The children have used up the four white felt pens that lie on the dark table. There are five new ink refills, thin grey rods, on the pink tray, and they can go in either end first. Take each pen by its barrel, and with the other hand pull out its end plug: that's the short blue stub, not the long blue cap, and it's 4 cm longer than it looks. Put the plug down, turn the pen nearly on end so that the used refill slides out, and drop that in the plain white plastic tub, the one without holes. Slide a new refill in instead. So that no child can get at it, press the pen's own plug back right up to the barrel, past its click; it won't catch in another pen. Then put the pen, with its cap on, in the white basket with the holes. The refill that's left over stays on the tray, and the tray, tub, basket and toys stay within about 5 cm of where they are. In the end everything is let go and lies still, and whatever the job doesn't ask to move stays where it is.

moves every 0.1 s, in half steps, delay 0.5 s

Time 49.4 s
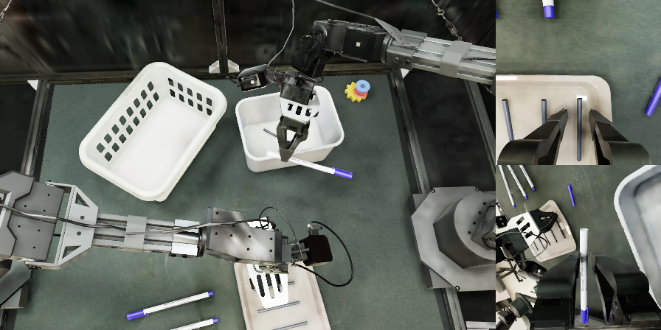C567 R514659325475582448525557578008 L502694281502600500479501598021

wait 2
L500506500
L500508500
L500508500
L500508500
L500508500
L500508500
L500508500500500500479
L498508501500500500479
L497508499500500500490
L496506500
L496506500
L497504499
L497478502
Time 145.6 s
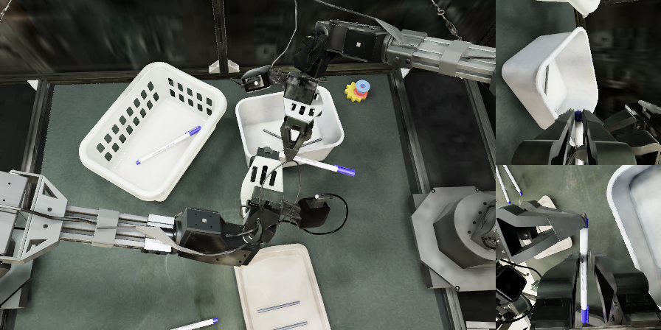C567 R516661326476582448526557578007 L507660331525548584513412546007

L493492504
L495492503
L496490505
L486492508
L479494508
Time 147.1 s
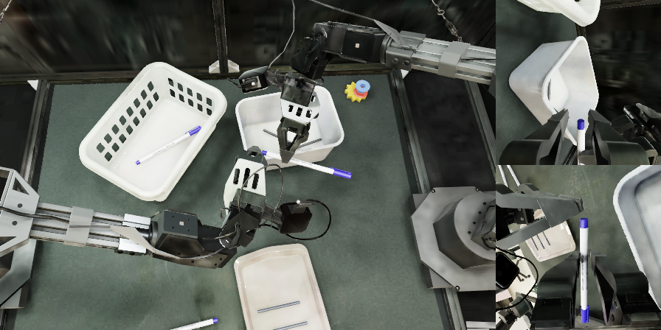C567 R514660325475581448525558578007 L501659329529548583515412546020

L496502509
L496502509
L496502509
L496502509
L497502507
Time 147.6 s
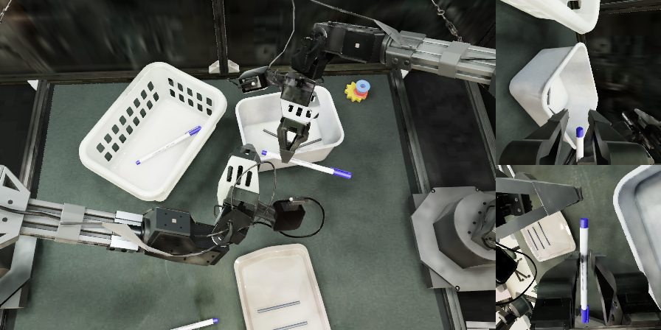C567 R514660325475581448525558578007 L499659330528548583515412546020

L498502504
hold
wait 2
L476498491500506500500
L453498484498514501500
R485492507505496504494 L435494478500520500500
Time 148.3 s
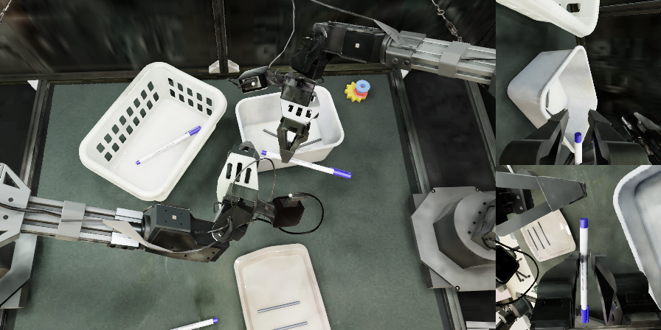C567 R514660325475581448525558578007 L498659331528548583514412546020

R468488512510494508494 L430494472500522500500
R458488516511492510494 L428496469501522502500
R445488517514488512494 L428498466501524502505
R432488522515486514494 L426500466502524503505
R426488524519486516494 L425502468500524504500
R423486523519484516494 L425506468500524504500
R423486523519484516494 L423506469500524504500
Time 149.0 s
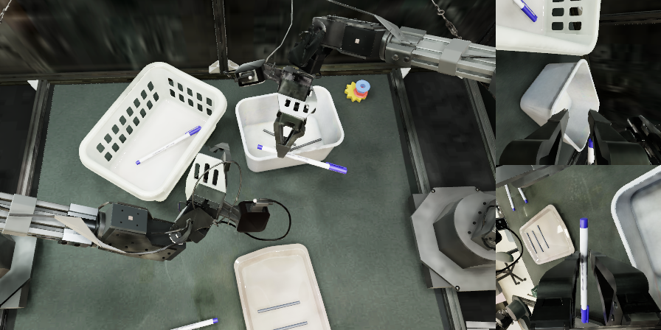C567 R510657327472583451522555581007 L484657329537549579519413545020

R426486524519484516494 L425508468500524504500
R426488524520486518494 L425510468500522504500
R426488524520486518494 L423510469501522506500
R427488523519486516494 L424510471501522506500
R424486520520484518494 L433512475501520506500
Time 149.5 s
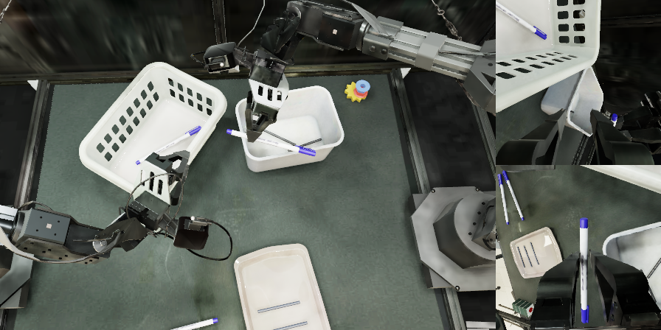C567 R495652333466585460507545589007 L467655323550548572527412540024

R422486521523484519494 L442516477502518508500
R431490518520486518494 L455516480502514508500
R430488519521486520494 L476518487502510508500
R425488522524484521494 L490520492503504510500
R435492516519486516494 L500520496503502510500
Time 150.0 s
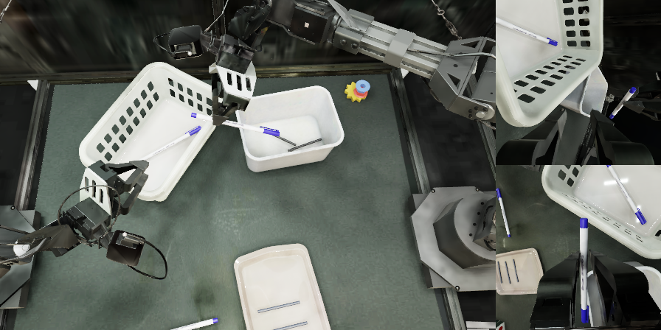C567 R480647339458585469492531595007 L450653318561548563531412536024

R432492515520486518494 L500520496503502510500
R425490522522486522494 L500520496501502509500
R438492517519488516494 L500520496501502509500
R443518513514490508494 L501516497502502508500
R442540516514492503494 L502510499
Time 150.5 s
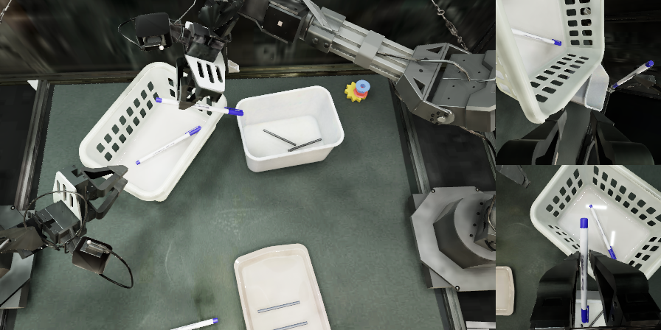C567 R465643345448583478478513597007 L445652316565547560533412534024

R456540512510494501494 L502506499
R471552501507496496494
R481566500505498492494
R485564498504498491494
R487566494504500491494
